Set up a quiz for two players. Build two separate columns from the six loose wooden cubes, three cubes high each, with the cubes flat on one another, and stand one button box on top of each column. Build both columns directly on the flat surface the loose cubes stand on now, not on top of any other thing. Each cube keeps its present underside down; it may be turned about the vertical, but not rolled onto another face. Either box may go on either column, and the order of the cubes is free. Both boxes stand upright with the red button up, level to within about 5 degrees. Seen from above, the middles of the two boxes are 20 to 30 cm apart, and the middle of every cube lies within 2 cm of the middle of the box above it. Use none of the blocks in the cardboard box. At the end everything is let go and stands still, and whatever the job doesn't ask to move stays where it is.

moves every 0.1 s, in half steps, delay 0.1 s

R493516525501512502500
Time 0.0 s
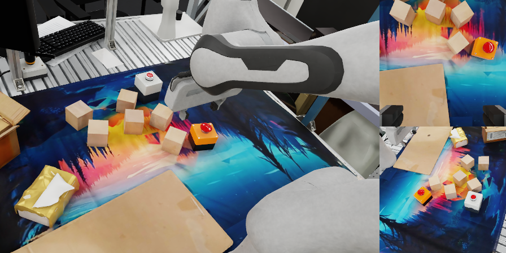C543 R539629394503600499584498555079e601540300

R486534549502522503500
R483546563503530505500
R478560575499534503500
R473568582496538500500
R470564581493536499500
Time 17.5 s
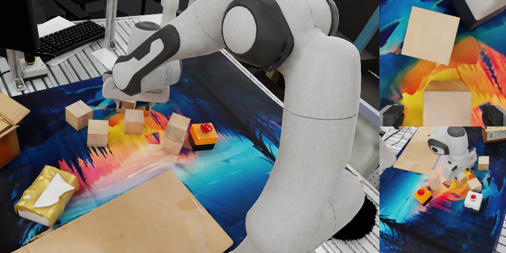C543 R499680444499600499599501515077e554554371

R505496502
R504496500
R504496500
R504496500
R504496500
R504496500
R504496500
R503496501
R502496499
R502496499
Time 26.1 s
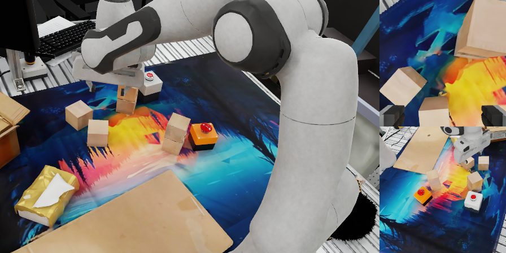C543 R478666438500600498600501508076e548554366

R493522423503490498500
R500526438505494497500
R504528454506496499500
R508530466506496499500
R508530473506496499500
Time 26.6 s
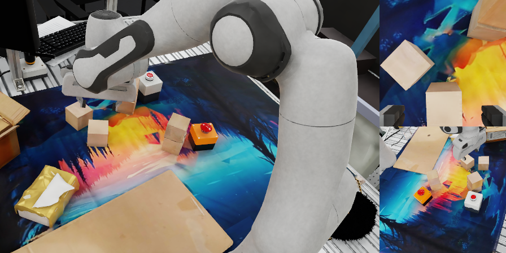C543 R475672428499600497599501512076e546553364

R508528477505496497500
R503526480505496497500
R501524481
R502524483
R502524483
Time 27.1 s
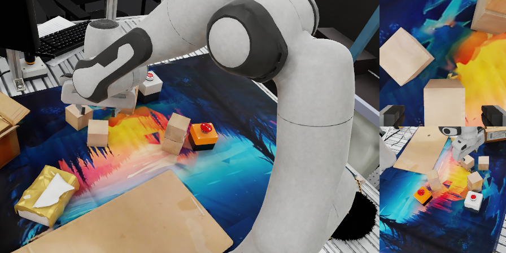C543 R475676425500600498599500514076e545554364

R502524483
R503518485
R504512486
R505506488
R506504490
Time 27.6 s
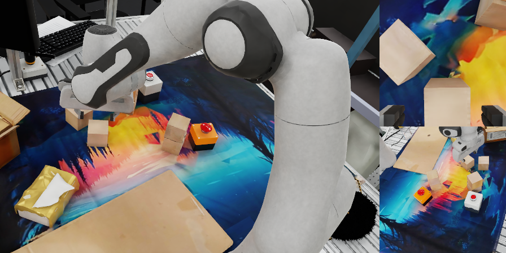C543 R474679424500600498599500514076e544555365

R506502490
R505500493
R505496497
R505494502
R506492503
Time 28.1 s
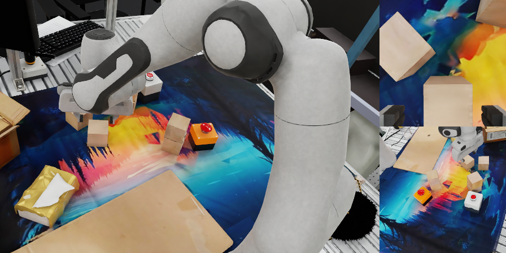C543 R474680423501600500599499515076e544555364

R506492503
R505492502
R505492502
R503492501
R504492500
R504494500
R504494500
R504494500
R503494498
R503494498
R503494498
R502494499
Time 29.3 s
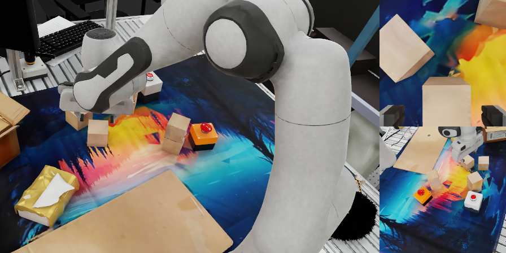C543 R475680423501600500599499514076e544555364

R503496501
R503496501
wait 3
R508524493
R512548489
R510562490
R506570494
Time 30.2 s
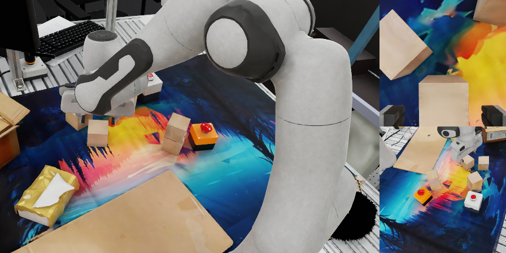C543 R476681422501600500599499515076e544555365

R498564501
R495554507
R493538511500500500495
R491526512500500500495
R490518515501500502489
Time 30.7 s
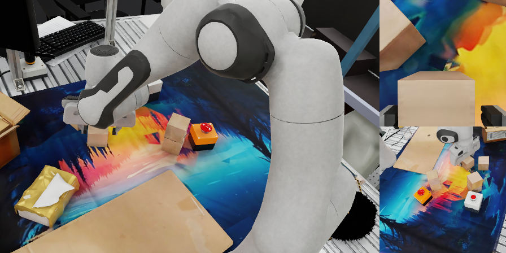C543 R477689420501600499599500515065e542558367

R490514515
R490516515500500500489
R491516512
R491516512500500500494
R491516512500500500489
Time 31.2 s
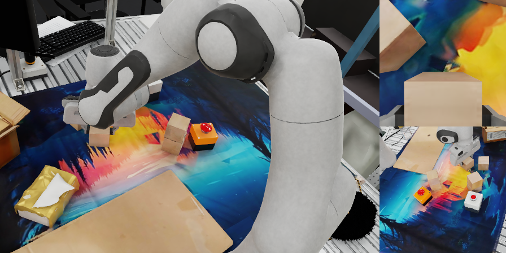C543 R477689421500600500599500515059e542558367

R491516512500500500494
R491516512500500500494
R491516512500500500494
R502476512500504500504
R514436513500510500500
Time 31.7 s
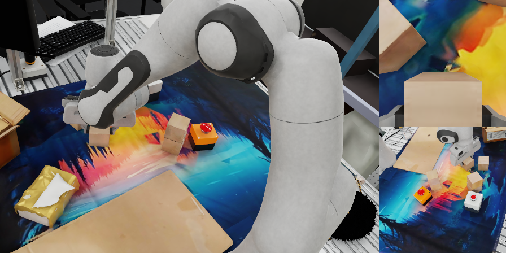C543 R477689421500600500599500515059e543557366

R548408512500516500500
R583386508499522498500
R616378501498526497500
R635382491496528498500
R641390482496528500500
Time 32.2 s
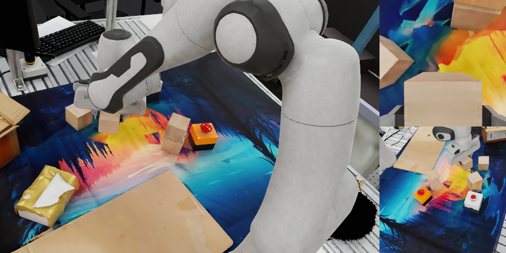C543 R486677427500600502600499505059e550552363

R641396478494530501500
R638400475495528503500
R636402476495528503500
R631404476495528503500
R631404476493528504500
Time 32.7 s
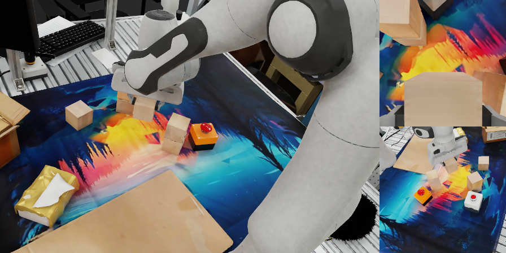C543 R510661430502600502599498489059e565541352

R621424475494526506500
R610444475494524506500
R594462472494520506500
R561478470494512506500
R533502470496506505500
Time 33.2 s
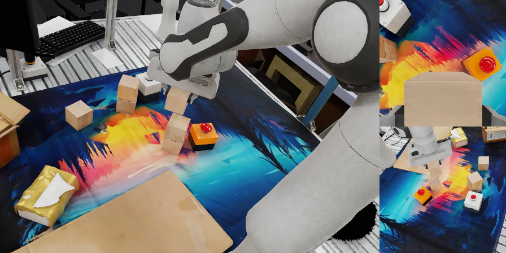C543 R531651431502600502596498474059e576536342

R513518470496502505500
R506528474496500505500
R504530479
R501530486
R500528488
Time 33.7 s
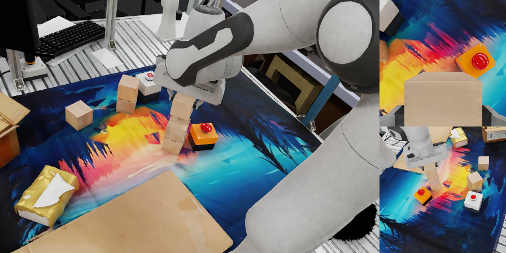C543 R535654429502600501596498472059e577535342

R501526490
R501524490
R501522490498500505500
R501520490498500505500
R501514490497500506500
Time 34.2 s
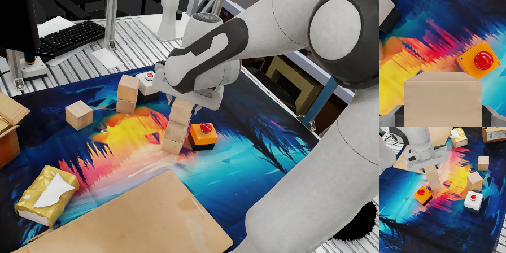C543 R535658429503600501596498472059e575536344

R501508490497500506500
R500504491497500506500
R500500491497500506500
R500500491497500506500
R500500491497500506500
R500500491497500506500
R500500491497500506500
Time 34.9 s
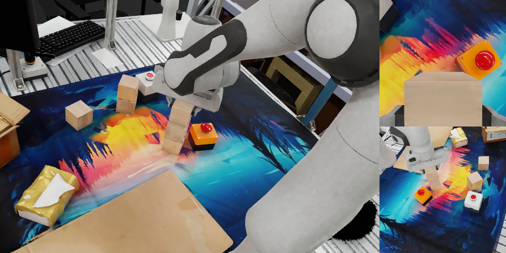C543 R535660429502600501596498472059e575536345

R501500493
R501500493
R499498494
R499498494
R499498494
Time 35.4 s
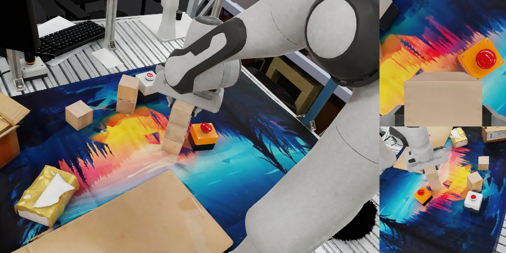C543 R535660428500600499596499472059e575536345

R499498494
R499498494
R499498494
R499498494
R499498494
R499498494
R499498494
R499498494
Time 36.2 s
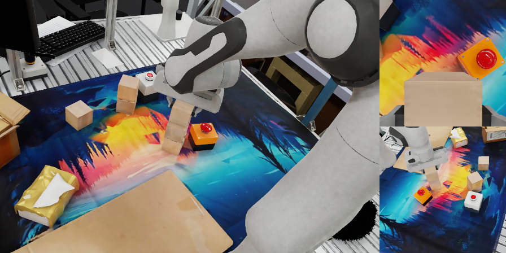C543 R535660428500600499596500472059e575536345

R500498496
hold
hold
hold
hold
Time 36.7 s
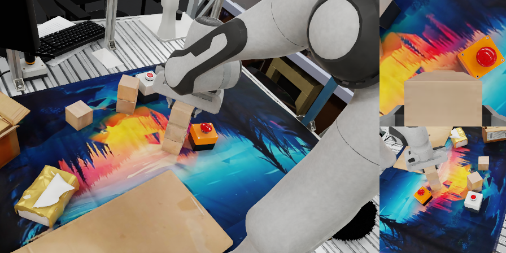C543 R535660427500600499596500472059e575536344

hold
R499494494
R497490486
R497492486
R497492490
R499494494
R498496497
hold
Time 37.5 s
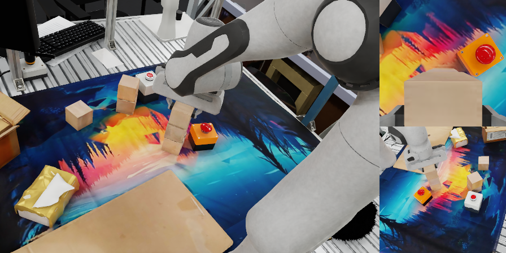C543 R535659426500600499596500473059e576536343

hold
R497504499
R497512499
R498512501
R497510502
R496502505502502499521
R496496505502502499521
R497448506502502499516
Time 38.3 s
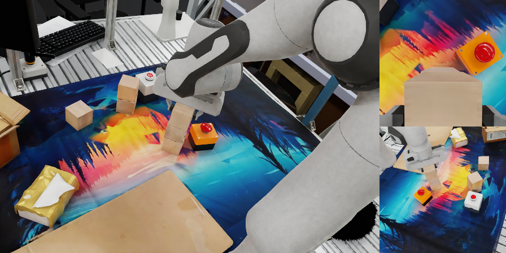C543 R535660425500600499596500473080e577535341

R497398506
R523364517
R550346527
R576378537502506496500
R594416544502510495500
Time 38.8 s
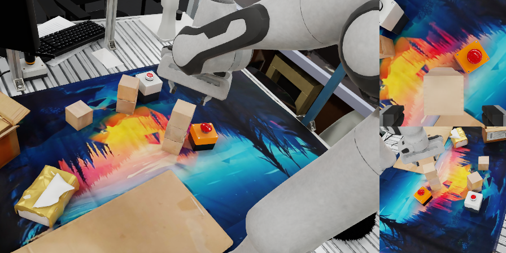C543 R537643427497600499596502471077e582534334

R594456544501510493500
R589488544499524489500
R586506546499536489500
R575528543498546488500
R568548542498554488500
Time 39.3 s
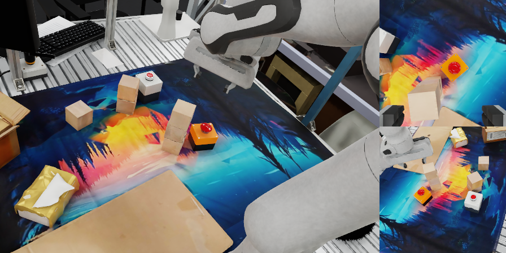C543 R553634433495600500589505456077e587534329

R548576537498548488494
R533600534499540489494
R522598527499530489493
R515604522499520489500
R511604519500512491500
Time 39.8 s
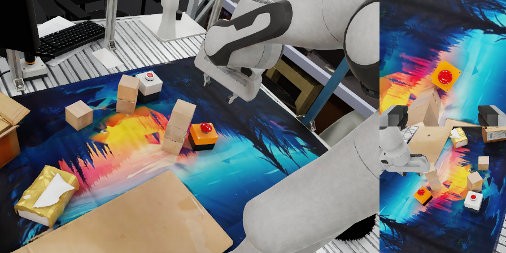C543 R558647435497600500577502436066e584534337

R510606517501508493500
R507590517500506496500
R506584515500506496500
R504574516
R504566516
